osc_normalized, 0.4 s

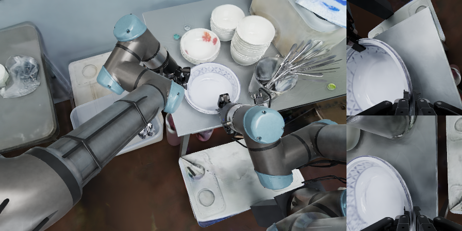R 390 -260 54, 48 -6 -87, -87 7 -49, 11. L 524 -171 62, -18 -45 -88, 33 81 -48, 10. Camera 148 -4 756, 37 -13 -92, -32 -95 0

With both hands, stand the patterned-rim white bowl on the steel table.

[0.001, -0.001, -0.003, 0.000, 0.000, 0.000, 0.88, 0.003, 0.006, 0.002, 0.000, 0.000, 0.000, 0.89]
